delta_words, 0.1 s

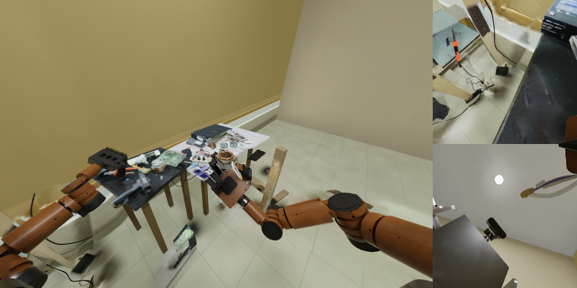R 44 355 421, 0 -93 -36, 99 6 -16, 60, tips -91 -69 153, -124 -147 147, -86 -150 149, -37 -90 42, -19 -109 35. L -617 617 654, -25 97 -6, -59 -10 80, 45, tips -91 70 152, -115 137 146, -78 141 147, -37 90 43, -18 109 35. Base. Camera 657, 0 53 85, 100 0 0

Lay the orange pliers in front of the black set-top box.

R right 0 tipaway 0 close 2t500501501i500500500m499499500r500500500l500500500 L down 4 tipaway 0 close 3t501500500i500500500m500500500r500500500l500500500 B500500500
